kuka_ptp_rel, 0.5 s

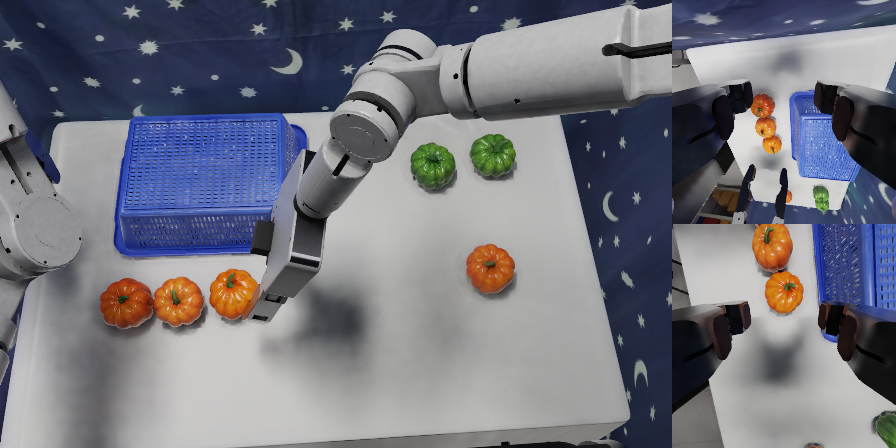R joints 12 103 136 69 -45 36 -23, 376 118 111, 2 32 -95, 98 -20 -5, 101. L joints 11 98 62 59 -141 137 -59, 480 439 196, -13 -5 -99, 98 -14 -12, 101. Camera 66 21 1018, 40 -3 -92, -7 -100 0

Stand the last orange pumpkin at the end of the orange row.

R: PTP_REL {A1 15.35, A2 -7.35, A3 -11.63, A4 16.70, A5 6.82, A6 -3.00, A7 28.43}
L: GRIP(100.9)
